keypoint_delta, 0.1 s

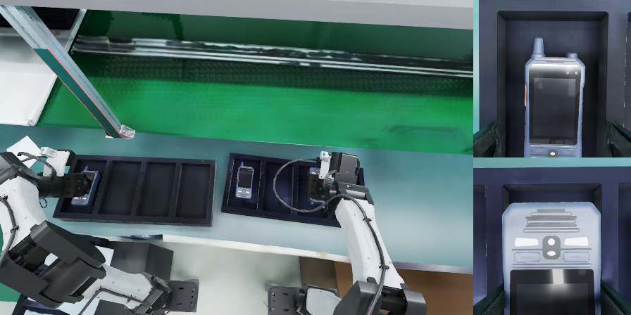R 276 745 249, 6 91 41, 99 -2 -11, 54. L -478 726 245, 1 92 40, 100 -1 -1, 73. Camera 837, 2 91 42, 100 -2 0

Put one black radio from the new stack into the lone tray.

R501504503537500494455502503 L500500500496500500505500500
